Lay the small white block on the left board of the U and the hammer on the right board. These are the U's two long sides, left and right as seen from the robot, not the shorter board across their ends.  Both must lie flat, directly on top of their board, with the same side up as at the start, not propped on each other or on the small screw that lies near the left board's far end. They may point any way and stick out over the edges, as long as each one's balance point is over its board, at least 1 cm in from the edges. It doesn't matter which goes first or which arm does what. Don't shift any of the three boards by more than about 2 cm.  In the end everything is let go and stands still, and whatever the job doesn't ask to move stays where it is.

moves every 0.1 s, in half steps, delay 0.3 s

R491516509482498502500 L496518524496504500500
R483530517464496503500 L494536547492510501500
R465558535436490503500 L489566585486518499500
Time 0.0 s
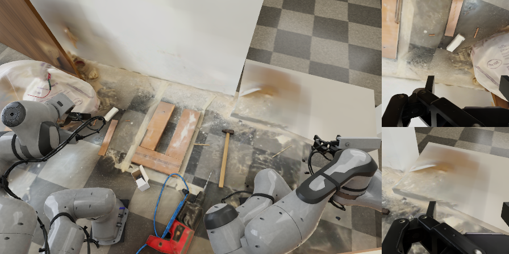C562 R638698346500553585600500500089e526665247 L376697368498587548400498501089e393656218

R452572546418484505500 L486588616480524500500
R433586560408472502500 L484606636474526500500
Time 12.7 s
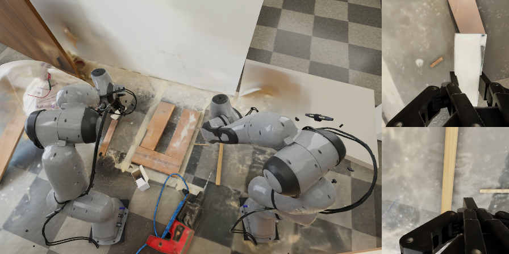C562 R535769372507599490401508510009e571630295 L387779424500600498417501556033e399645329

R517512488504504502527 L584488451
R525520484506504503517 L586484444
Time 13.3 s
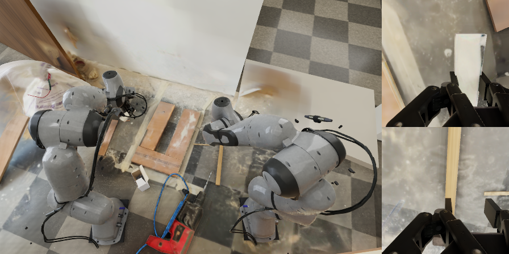C562 R538773370506600493401507513050e571630294 L405779419500600498418501557033e403643325

R525548488504504504500 L585488440504494500490
R515550491 L585490438
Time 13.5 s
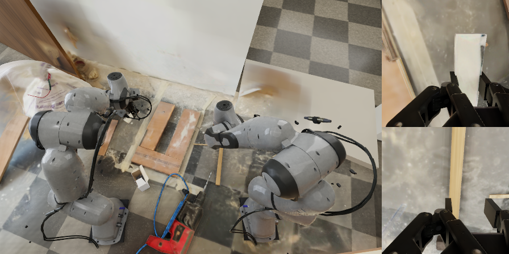C562 R540776368506600495401506514050e571630293 L412779416500600498418501557033e405642324

R503552492 L583492439
R493552493499504506500 L581494441
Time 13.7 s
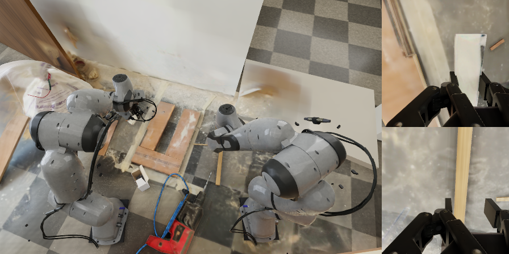C562 R543778368506600496401506514050e571630295 L417779414500600499418501557033e406642322

R487550493499504506500 L581500443
R486548495499506506500 L580504445
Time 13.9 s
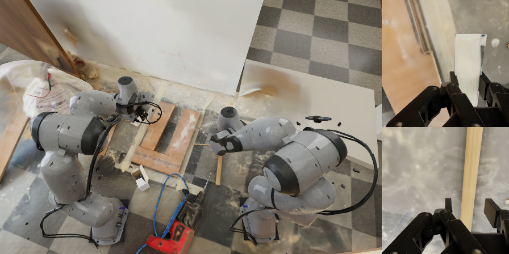C562 R545781368507600497401507513050e573630298 L424779411500600499418501557033e407641321

R488538495497506506500 L560502453
R486536497497506506500 L549510458
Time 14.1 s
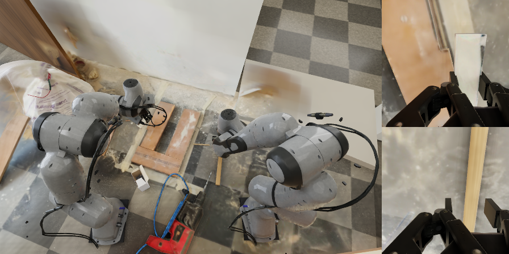C562 R545785367507600498401507513050e578631304 L432780407500600499418501557033e409641319

R484532499497506506500 L541518464
R484526503498506504500 L528526472
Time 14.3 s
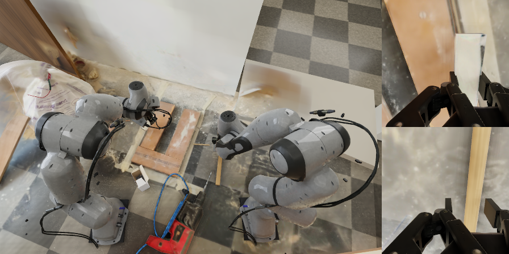C562 R545788367506600497401507513050e581632308 L438781404500600499418501557033e411641319

R484524503498506504500 L520532476
R484520505 L509532483
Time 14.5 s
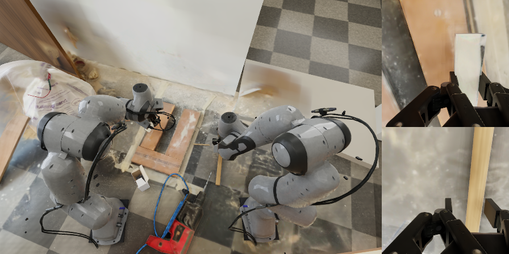C562 R545790366506600497401506513050e582633311 L441782402500600499418501557033e412641319

R486516505 L503528488
R486512505 L499522490
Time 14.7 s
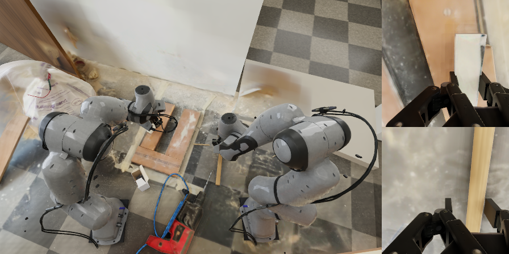C562 R545791366505600497401505514050e583634313 L443784401500600499418501557033e413642319

R488508505 L499516490
R490506505 L501508492
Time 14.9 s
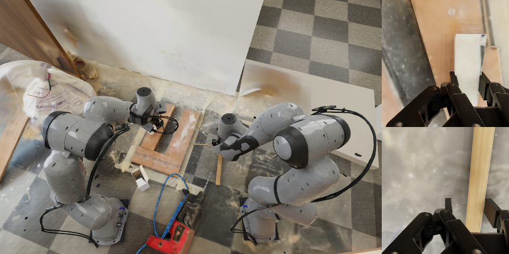C562 R545792366505600497401505514050e584635315 L443787401500600499418500557033e413643320

R491506507 L501504492
R491506507 L503500492
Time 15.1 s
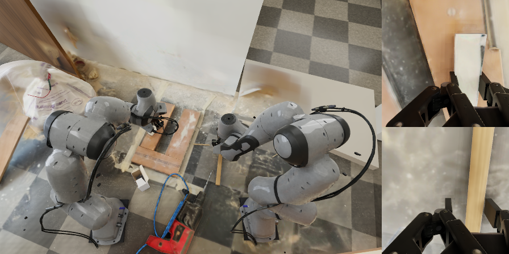C562 R545792366505600497401505514050e584635315 L442788401500600499418500557033e414643321

R490504505 L503500492
R494504503500502500460 L503502492502496498527
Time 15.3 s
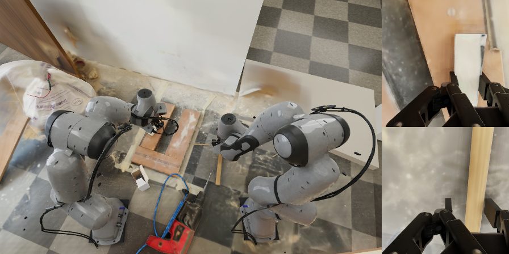C562 R545792366505600497401505514050e584635315 L442788401500600499418500557033e414643321

R496502500500500500460 L501504492502496498527
R500500500500500500460 L501504490500496500527
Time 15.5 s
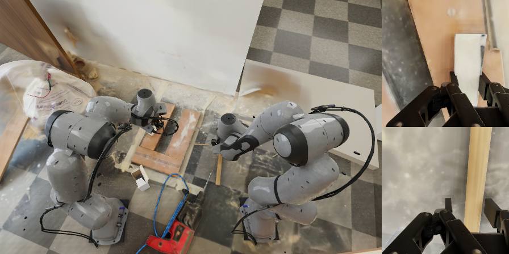C562 R544792367504600497401505515050e584635316 L442788401500600499417500556033e414643321

R502500500500500500464 L501502492500498500519
R502500500500500500474 L501498494500498500510
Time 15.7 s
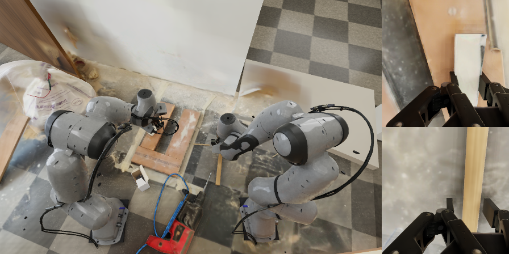C562 R543793367504600497401505515037e584636317 L443788401500600500417500556040e414643321

R504500500500500500478 L500496496
R504500500500500500478 L498476496
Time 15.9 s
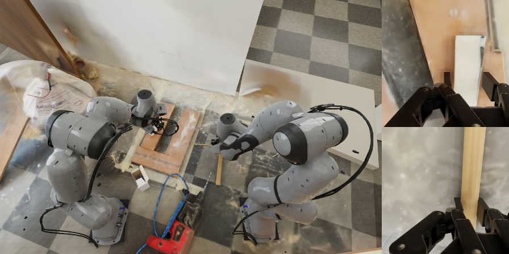C562 R543793367504600497401504515023e584636317 L443789401500600500417500555057e414643321

R504500500500500500478 L496456496
L488426497
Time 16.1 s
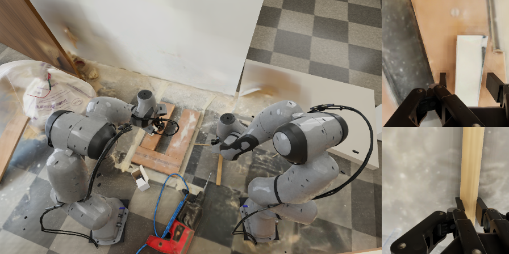C562 R543793367504600497401504515023e584636317 L443789400500600500417500555059e414643321

L477404494
L471402490
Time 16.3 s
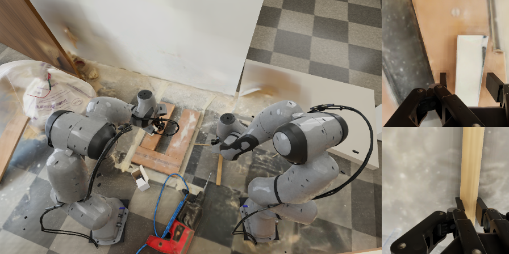C562 R543793367504600497401504515023e584636317 L443787401500600501416500555059e414642320

R504476500 L445392491
R504452500 L421388489
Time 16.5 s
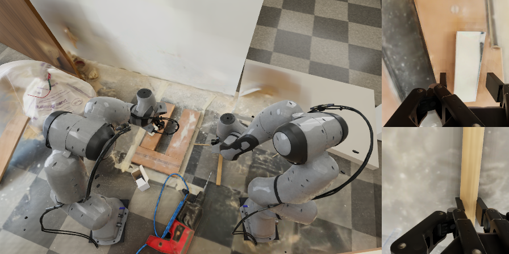C562 R543793367504600497401504515023e584636317 L443783402501600501416500555059e412641318

R504442500 L419410487
R514440497503494494490 L429434486
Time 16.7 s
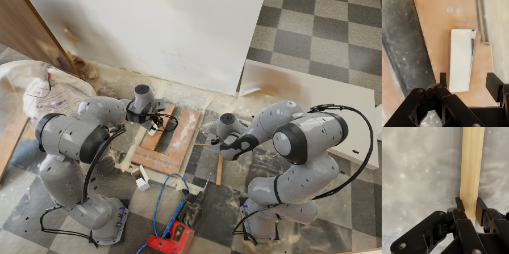C562 R543793367503600496401504516023e584636317 L441776403501600501416500554059e409638315

R521448492503494490490 L444458483
R523456490503494488490 L458474483496506502500
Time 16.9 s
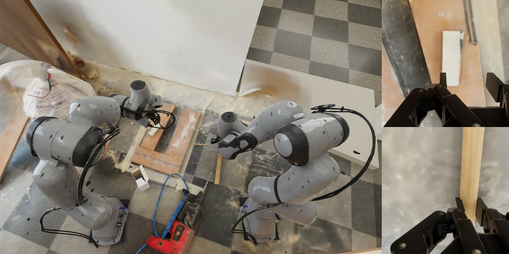C562 R541790368499600495402500518023e584634314 L436769403501600501415500553059e406636311

R523464490503494488490 L467482485496506502500
R521468492503494490490 L469482487496506502500
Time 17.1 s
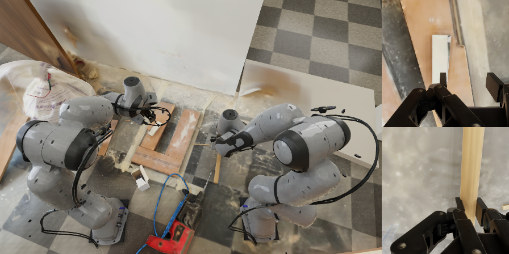C562 R541786368499600495402500518023e580632307 L431765403501600502415500553059e403634308

R517470492501494492490 L469480489496506502500
R513470493501494492490 L467478489496506502500
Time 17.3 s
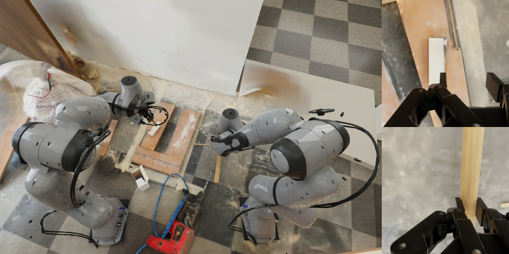C562 R541784368500600496402501518023e578631304 L430765403501600501415500553059e403634307

R509472491499494492490 L469480489498506502500
R507478491499494492490 L473482488498506502500
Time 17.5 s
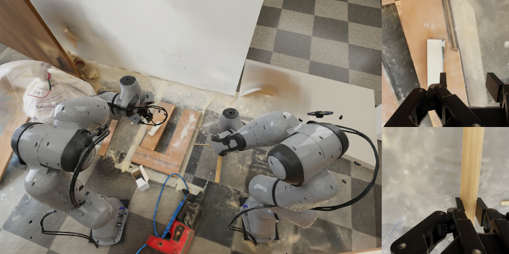C562 R542782368501600496402501518023e575631301 L429764403501600501415500553059e402634307

R507482491499494494490 L479484488498506500500
R505486494500494496490 L483486487496506500500
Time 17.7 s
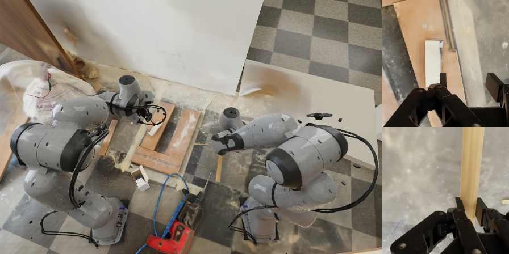C562 R543781368501600496402502518023e574631299 L428764403501600501415500553059e402634307

R505488494500494496490 L485488487496506500500
R505490492500494496490 L485488487
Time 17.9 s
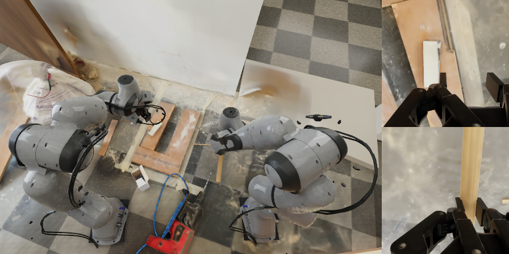C562 R543780368502600497402503518023e573630297 L427763403501600501415500553059e401633306

R505490492500496496490 L487488487
R505490494 L489488491
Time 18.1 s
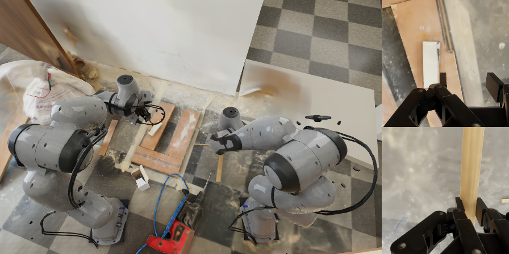C562 R543780368502600496402503517023e572630297 L427763403501600501416500554059e401633306

R504492496 L491490493
R504496498 L496496496
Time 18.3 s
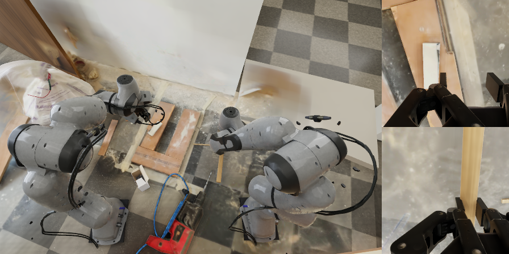C562 R543780367502600496401503516023e572630295 L426763402501600500416500554059e401633306

hold
hold
